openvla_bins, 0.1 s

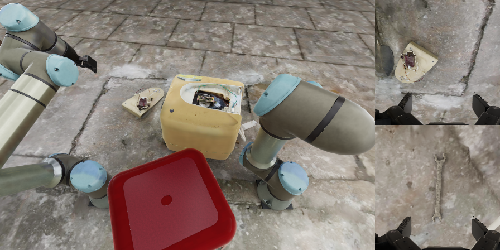R 528 26 1007, 1 58 81, -79 -49 36, 88. L -440 -234 774, 2 15 99, -100 0 2, 88. Camera 888, -1 -61 -79

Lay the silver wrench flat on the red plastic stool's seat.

128 128 128 128 128 128 255 128 128 128 128 128 128 255
